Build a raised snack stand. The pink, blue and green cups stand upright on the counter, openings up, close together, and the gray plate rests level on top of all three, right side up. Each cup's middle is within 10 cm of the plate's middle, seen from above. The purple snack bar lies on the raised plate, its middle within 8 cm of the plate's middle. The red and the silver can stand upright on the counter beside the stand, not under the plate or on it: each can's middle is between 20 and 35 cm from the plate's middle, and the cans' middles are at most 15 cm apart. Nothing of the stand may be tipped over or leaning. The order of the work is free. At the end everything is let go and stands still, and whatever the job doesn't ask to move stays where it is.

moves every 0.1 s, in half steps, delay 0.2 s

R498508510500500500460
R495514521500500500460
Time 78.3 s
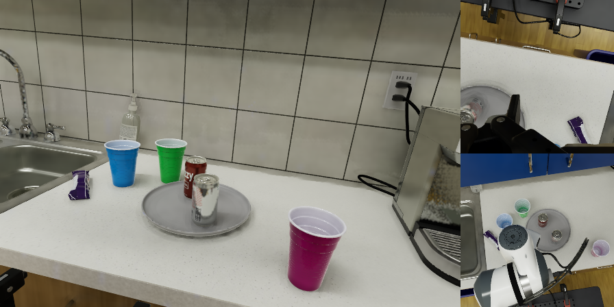C517 R439480345500599487400500501088e436418234

R491532546500502497460
R485546570502502496467
R478568598502504493477
R471582618502506490486
R469594633501508489500
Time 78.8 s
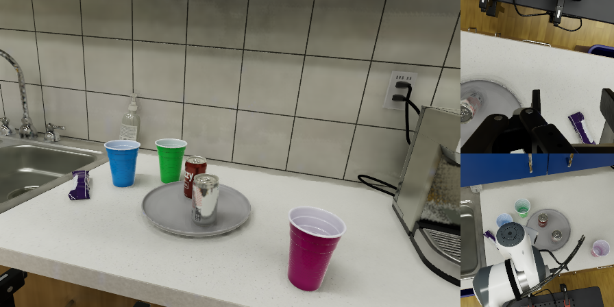C517 R438485352501599489400501502046e436415241

R470598640501508486500
R474594647502510485500
R475592652502510485500
R478590655504510483500
R478590657504510483500
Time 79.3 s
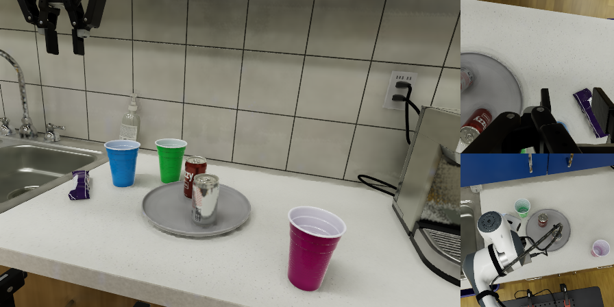C517 R432501372507599491400507506041e436410260

R476590659504512483500
R474592659502512485500
R473594662504510486500
R473594662505510488500
R472596660503510489500
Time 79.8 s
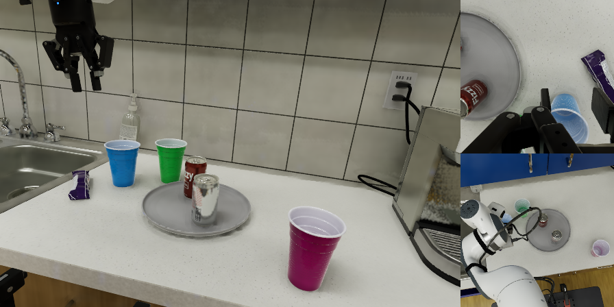C517 R427520399518598494403518513041e436413292

R469596657503508489500
R472592636503506492500
R480590615503506494500
R490574582503504494500
R500556557503504494500
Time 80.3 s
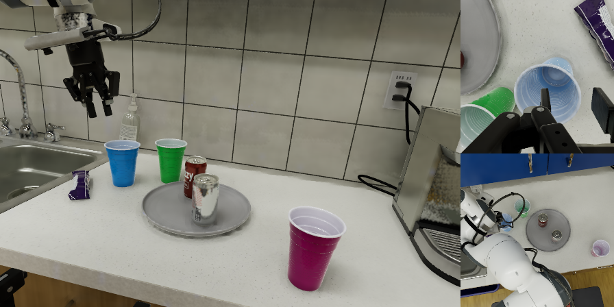C517 R422536420522597494404523516041e437423317

R504528537
R503508527
R503494521
R503492519
R506494516
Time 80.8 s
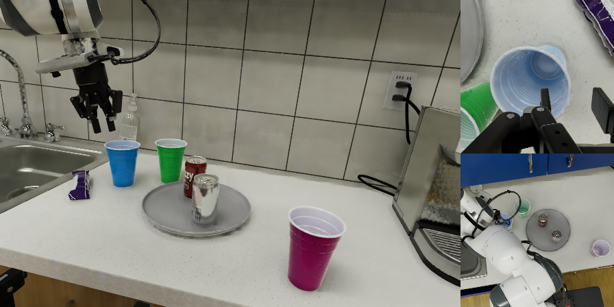C517 R421546427523597493405524518041e436431326

R506496513
R506496513
R506496513
R505496512
R505496512
R505496512
R505496512
R506496513
R505496512
R502500509
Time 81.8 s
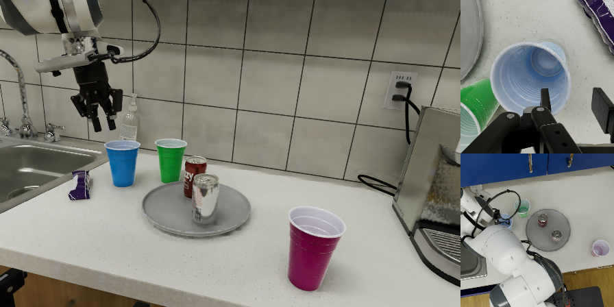C517 R421546428524597494405524518041e436431326

R503500506
R501502504
R501502504
R501502504
R501500504
R503500506
R501500504
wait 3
R504508499
R506518495
R509540489
R511562485
R509572486
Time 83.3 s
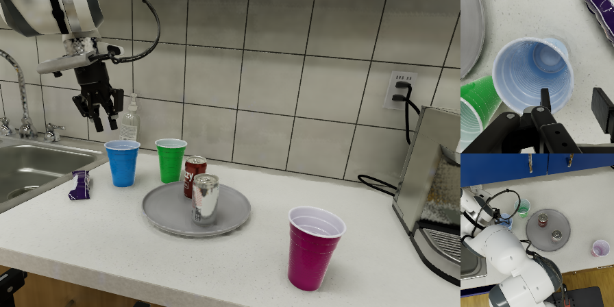C517 R422546428525597495405525519041e436432327

R508576490
R505560493
R503544497
R500522497
R500508497
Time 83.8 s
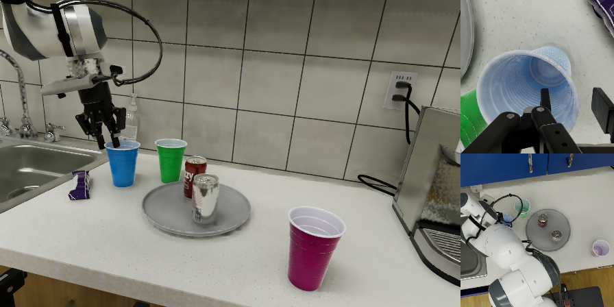C517 R424558427525597494405526519041e436435331

hold
hold
R500496497
R500496497
R500498497
R502498496
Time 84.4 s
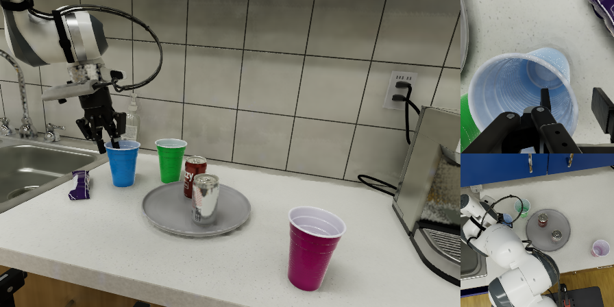C517 R424561427525597494405526518041e436436332

R502498496
R502498496
R500498494
R500498494
R500498494
R500498494501498501460
R500496494501498501460
R502496493501500501461
R503496492500500500471
R503496492500500500481
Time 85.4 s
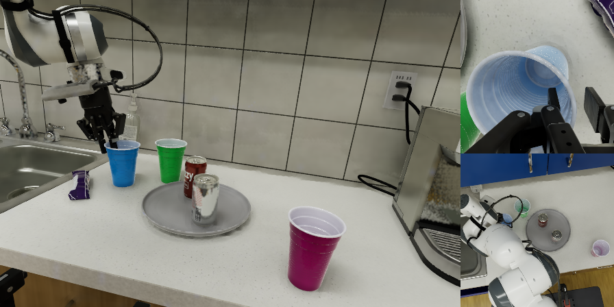C517 R423561428525597495405525519024e436436332

R503496492500500500490
R502484490499500501494
R502472490499500501494
R502442490499500501494
R502416490
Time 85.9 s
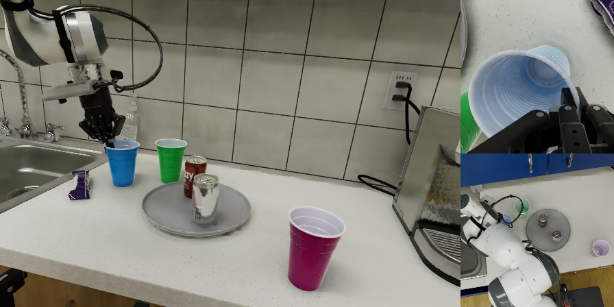C517 R423560428525597495405525519006e436436331

R501412486
R498420483
R494448481496498504494
R491472481493498504494
R491490478493498504494
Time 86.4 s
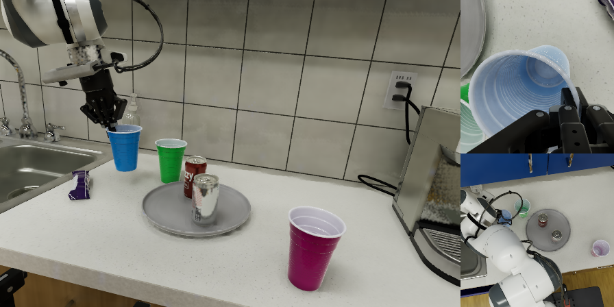C517 R425549430526596498406526520006e436432328

R490498477491498505494
R491498478491498505494
R490496480491498505494
R491496481493498507494
R490496482493498507494
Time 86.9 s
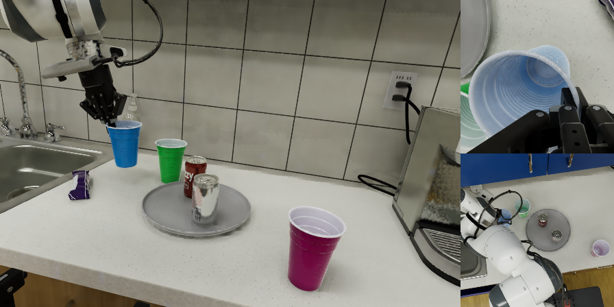C517 R425547429526596498406526520006e436431326

R490496482494498505494
R491494481494498505494
R491494481494498505494
R491494481494498505494
R491494481494498505494
R491494481494498505494
R494494484494498505494
R496494487
R500494492
R502498496
R502500496
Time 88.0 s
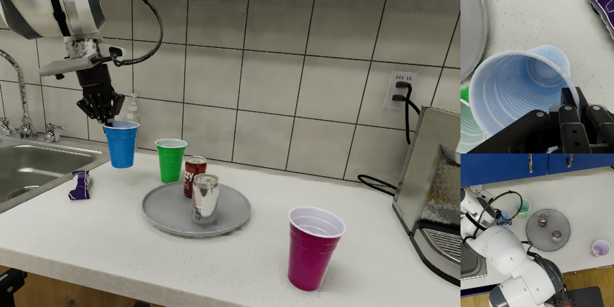C517 R423547428524597496405525519006e436430326

hold
hold
hold
hold
hold
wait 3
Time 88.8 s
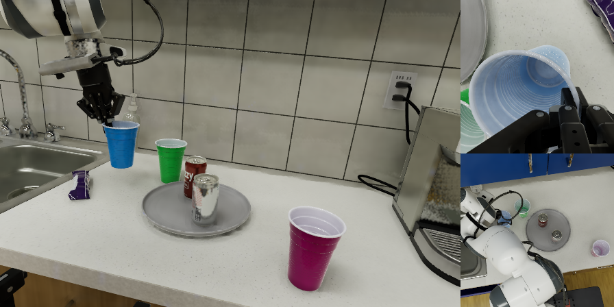C517 R424547427524597495405524518006e436430326

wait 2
R509498489
R517496480
R535492452
R552488432
R571484403
R585482383
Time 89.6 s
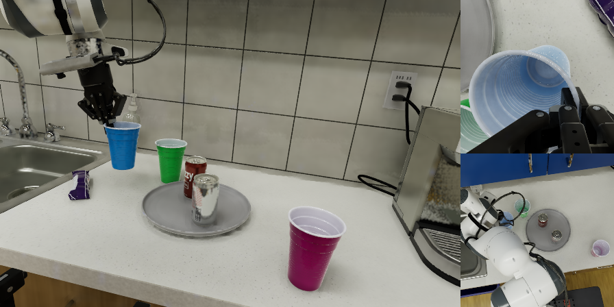C517 R426546423524597493405525518006e437428323

R596480365
R601478355506498500494
R604476352506498500494
R604478355508498500494
R606480361508498500494
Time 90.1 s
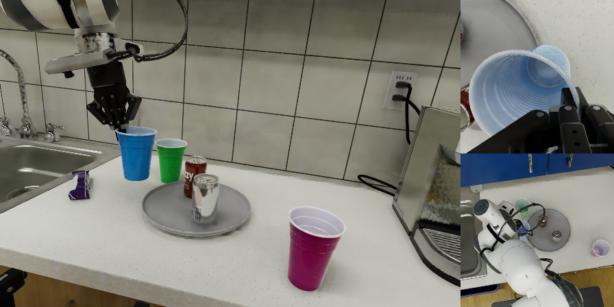C517 R443544402525597492405526518006e440418307

R609482364510498502494
R611486370508498503494
R614488375508498503494
R618494386510498502494
R622500393508498500494
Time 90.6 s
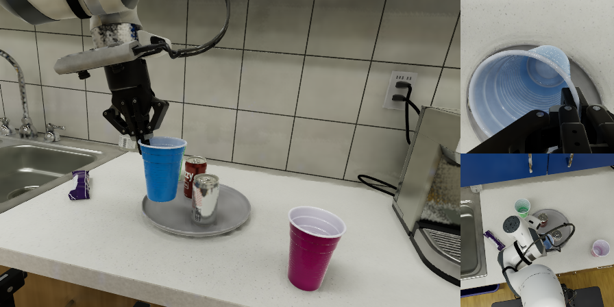C517 R465542376525596491405526518006e441410285

R629518413510496499494
R637536430509496498494
R625560462507496499494
R610580487506496497494
R580584508503496497494
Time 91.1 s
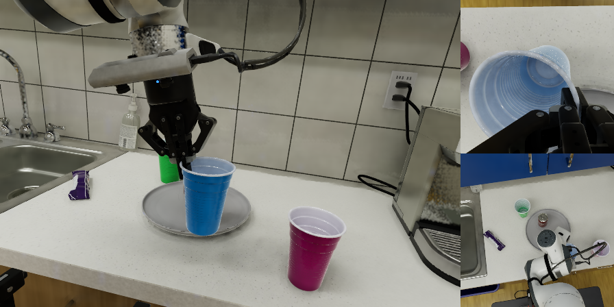C517 R489544355523597493405524520006e442409273

R557586518
R538572525
R533556527
R528536528
R524520527
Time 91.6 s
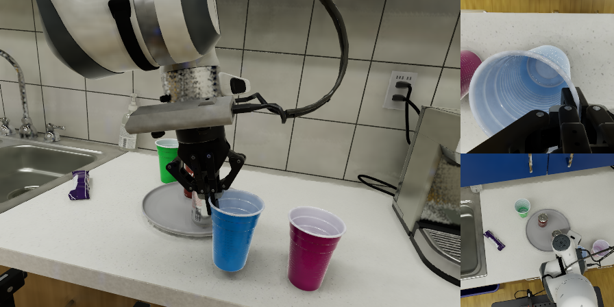C517 R499557351523597493405524518006e449410283

R523510525504500496494
R520506522504500496494
R519506521506500497494
R519506521506500497494
R517506519504500496494
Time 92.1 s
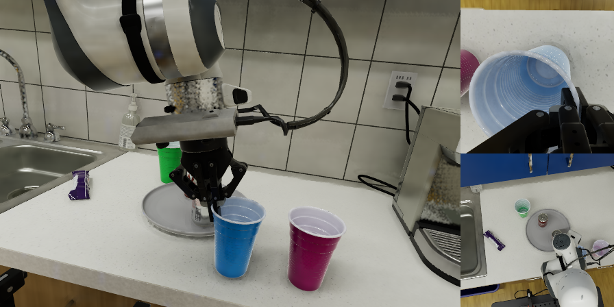C517 R500560352523597493405524518006e451411287

R517506519504500496494
R517506519
R517506519
R517506519
R517506519
R515506516
R509506513
R504504507
R500502506
R500500506
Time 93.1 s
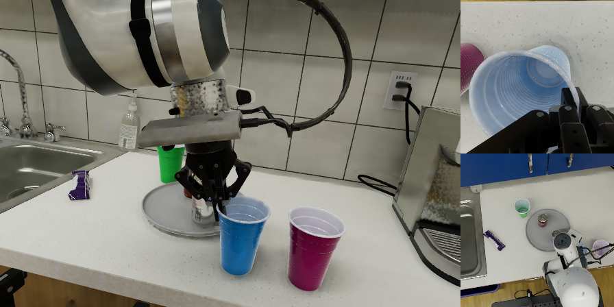C517 R502560354524597495405525519006e452412289

R498500504
R498500504
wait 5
R499500501500498500526
R499500501500500500526
R500500500500500500525
R500498500500500500515
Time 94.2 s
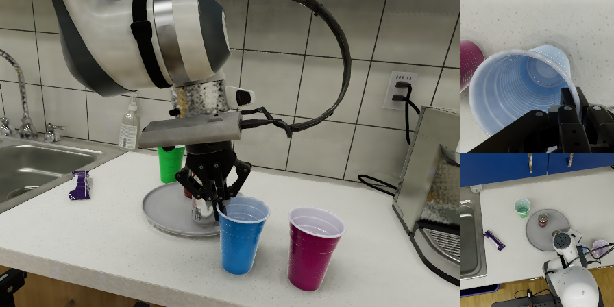C517 R502560355524597495405525518016e452412289

R500486500500500500506
R497474500
R493442501
R487410498
R473390530499500511500
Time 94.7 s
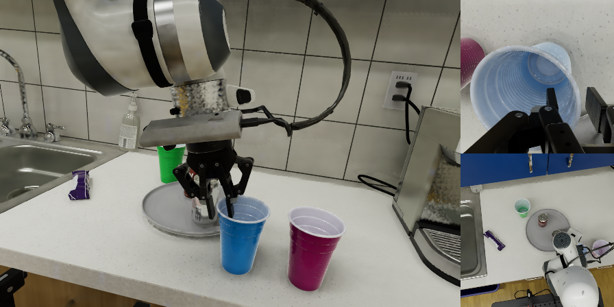C517 R503560356525597496405525519031e452412288

R459382562502498520500
R448414604504496534540
R445450630505496541540
R454498625502496538540
R466532614498496531540
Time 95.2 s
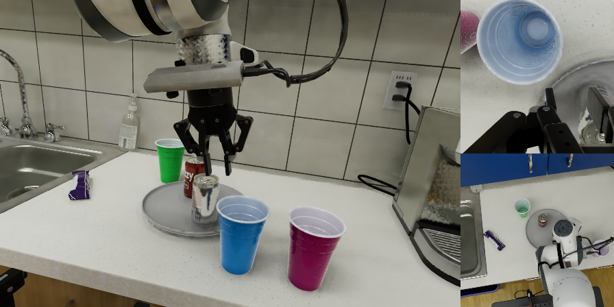C517 R498543367516599499403516521039e447410282

R478554577495496521535
R485558546495496515526
R489540524495496510517
R489518512500496508508
R490502509501496507500
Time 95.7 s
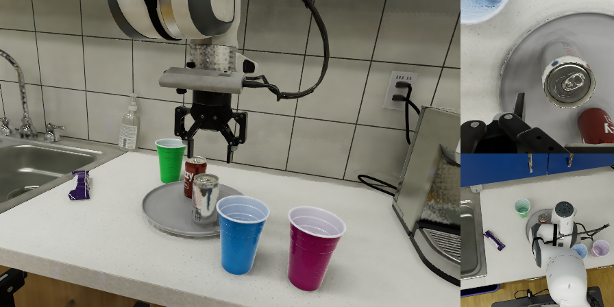C517 R494547384503600500402503521084e450414296

R487494506503496506500
R486492505503496506500
R486494502503498506500
R486494502503498506500
R486494502503498506500
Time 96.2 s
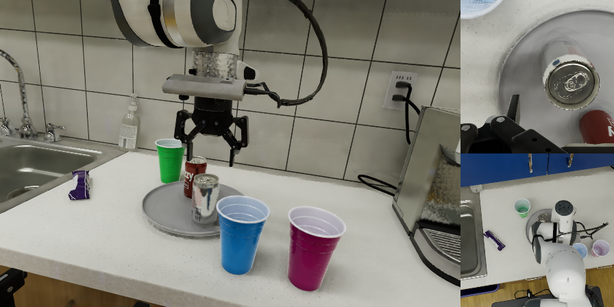C517 R494549385503600499402503520088e451415299

R486494502503498506500
R486494502503498506500
R486494502503496506500
R490494501
R492494500
R493494498
R493494498
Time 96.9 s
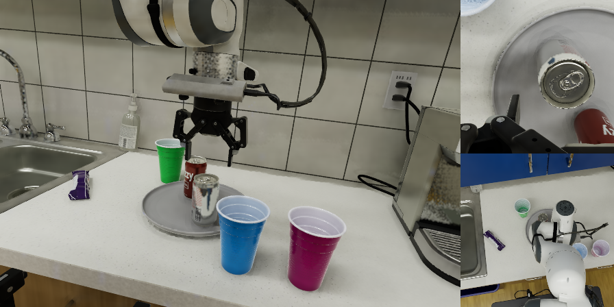C517 R493549385500600500402500519088e451415299

R493494498
R493494498
R496496498
R497496497
R497498494
R499500493
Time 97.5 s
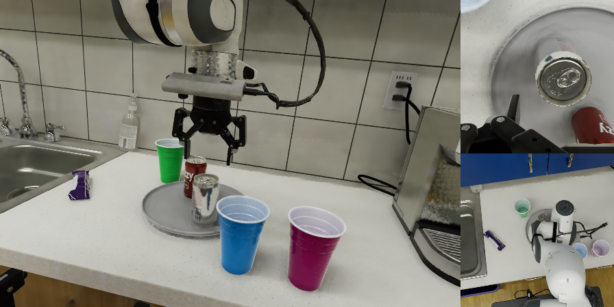C517 R493549386500600501402500518088e451415299

R499500493
R499500493
R499510490
R498520489
R499550487
R501576486
R503592492
R506598497
R506582503
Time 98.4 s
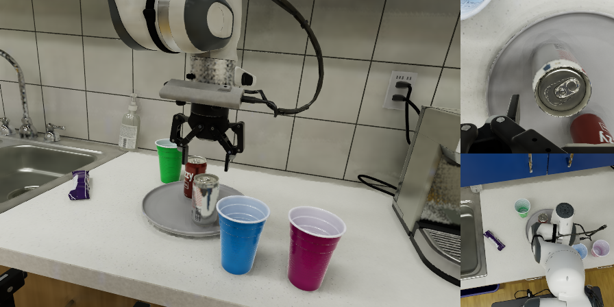C517 R492553384499600500402499518088e452415300

R508566506
R508542506
R510524508
R508512509
R508508509
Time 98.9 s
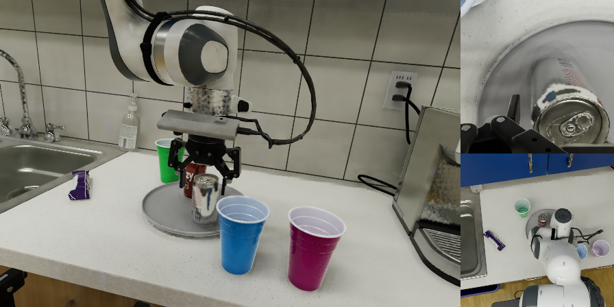C517 R491565383499600500402499518088e454419308

R508510509
R507510507
R508510506
R508510506
R508510506
R508510506
R507510507
R507510507
R504510504
R504508504
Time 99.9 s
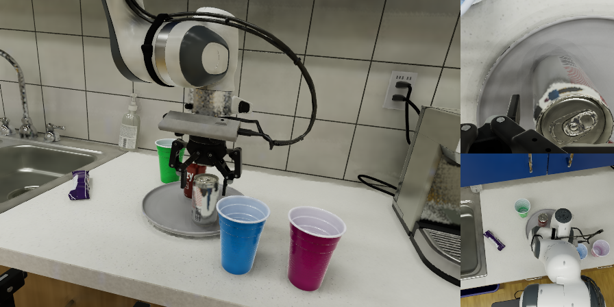C517 R492565384500600500402499518088e454419308

R503506503
R503506503
R503506503
R503506503
R503506503
R503506503
R503504503
R501504501
R500502503
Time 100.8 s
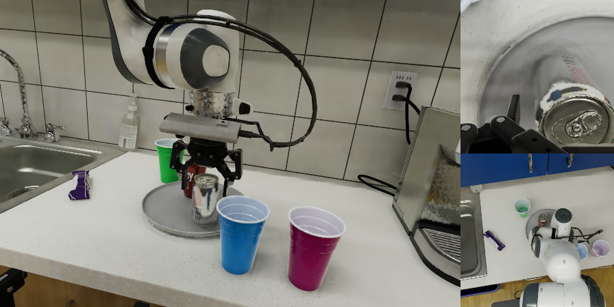C517 R492566384500600500402500519088e454420309

hold
hold
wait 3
R500498500499502499460
R500498500499502499460
R500498500499502499460
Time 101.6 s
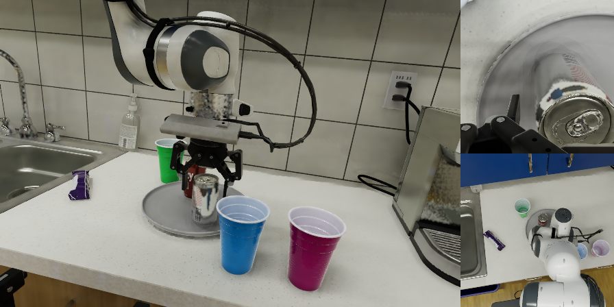C517 R493566384500600500402500518086e455420309

R500498497499502499460
R500498497499502499460
R500500497499502499460
R500486497499502499460
R500474497499502499460
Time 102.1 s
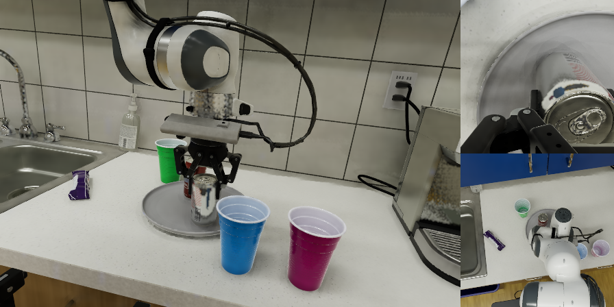C517 R493566384500600500402500518058e455420309

R500444497
R499414496
R497406494
R498408489
R499432484
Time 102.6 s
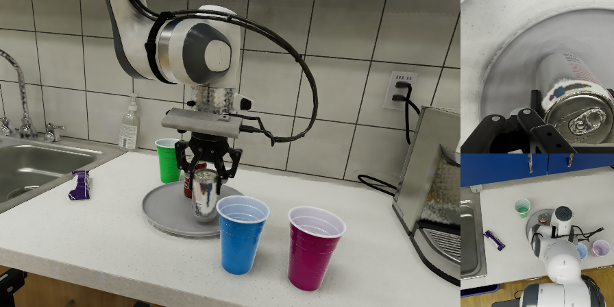C517 R493562386499600501402499519058e454419308

R500456482
R501474480
R500484479
R501486480
R498484483
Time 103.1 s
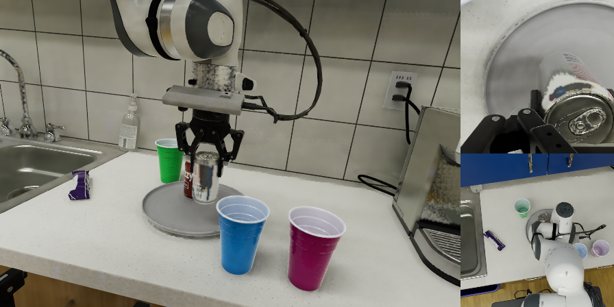C517 R493554386499600502402499519058e452416302

R498484486
R496484487
R496484487
R496484487
R496486487
R498486489
R498490491
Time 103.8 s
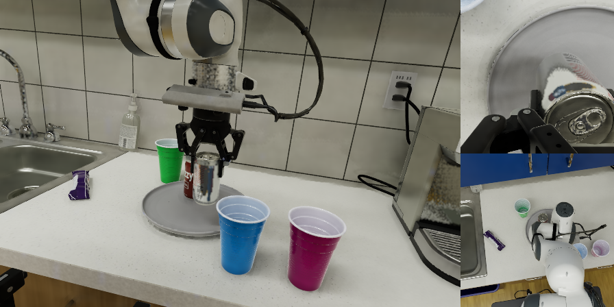C517 R493553385500600500402500519058e452416302

R499494493
R497498494
R497498494
R499498496
hold
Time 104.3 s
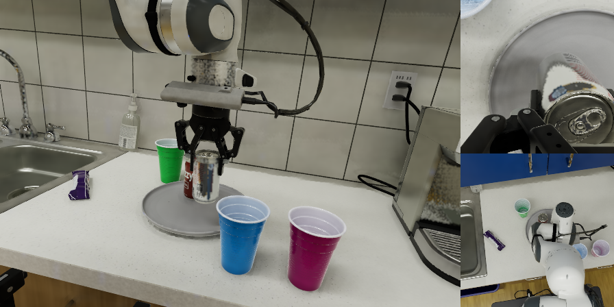C517 R493552385500600500402500519058e452415300

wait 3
R510500505
R521502511
R550506528
R574510546
R611518569
R639528588
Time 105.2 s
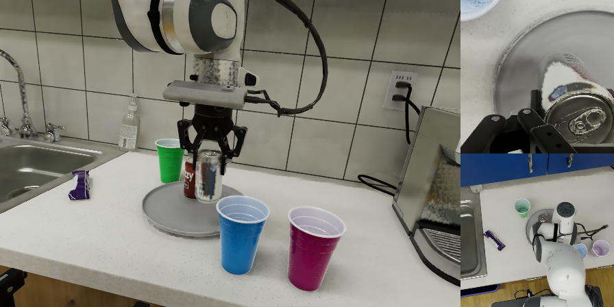C517 R496551385501600500402501520058e453417302

R655538600
R660546609500496506490
R660552614500496506490
R658552618500496506490
R643562613500496506490
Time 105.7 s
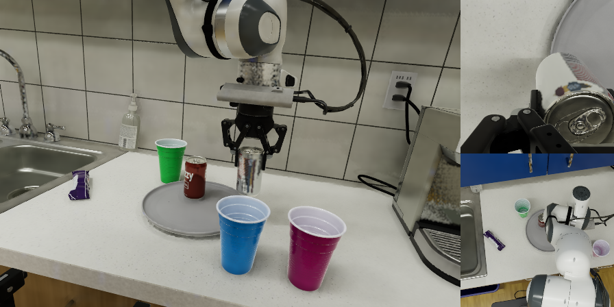C517 R519551396503600500402503521058e461424312

R628568606501496507490
R591580585502496509490
R562584568504496507490
R533580551504496507490
R515570540504496507490
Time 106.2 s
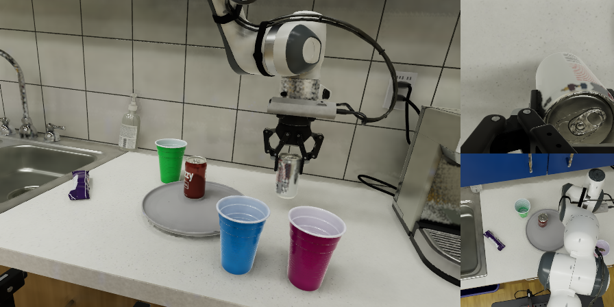C517 R543558409503600498402504521058e472440326

R504550534505496509490
R501534528505496509490
R500524524507498507490
R499520520507498507490
R498520518505498509490
